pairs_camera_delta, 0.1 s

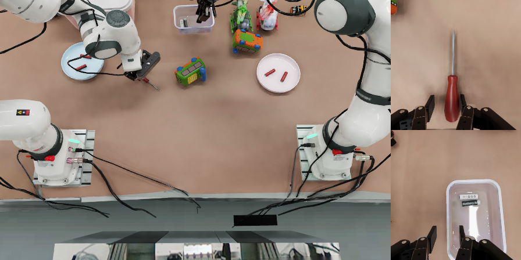R 16 -477 1094, -29 29 91, -4 -96 29, 40. L -234 -243 1133, 2 28 96, -60 77 -22, 45. Camera 1030, -1 -28 -96

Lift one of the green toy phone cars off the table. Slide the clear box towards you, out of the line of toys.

R: position x=+0 y=+0 z=+0 rotation rx=+0.0 ry=+0.0 rz=+0.0 grip=+1 | L: position x=-2 y=+1 z=-3 rotation rx=+0.1 ry=-0.1 rz=+0.0 grip=-1
